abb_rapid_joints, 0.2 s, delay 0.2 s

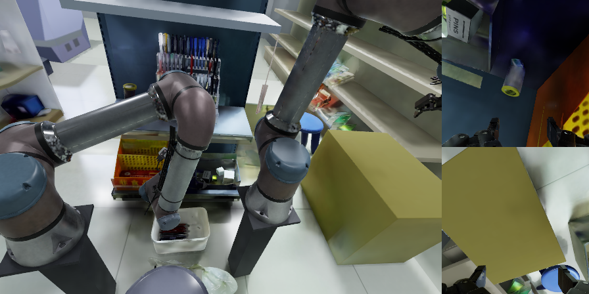R joints -14 -83 102 -122 -65 -63, 97 -925 252, 36 -31 -88, 61 79 -3, 87. L joints 16 -14 121 -229 -40 -69, 455 -54 -196, 83 -11 -54, -5 96 -27, 62. Camera -339 5 566, 73 -25 -64, -23 -97 12
T_ROB_R: MoveAbsJ [-14.0,-83.0,101.9,-122.3,-65.2,-63.0], vmax, fine, tool0;
T_ROB_R: g_MoveTo 87.3;
T_ROB_L: MoveAbsJ [16.3,-13.8,121.0,-228.7,-39.8,-69.5], vmax, fine, tool0;
T_ROB_L: g_MoveTo 61.8;

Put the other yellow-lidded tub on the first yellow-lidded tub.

T_ROB_L: MoveAbsJ [24.8,-3.9,96.8,-221.5,-42.0,-53.5], vmax, fine, tool0;
T_ROB_L: g_MoveTo 62.2;
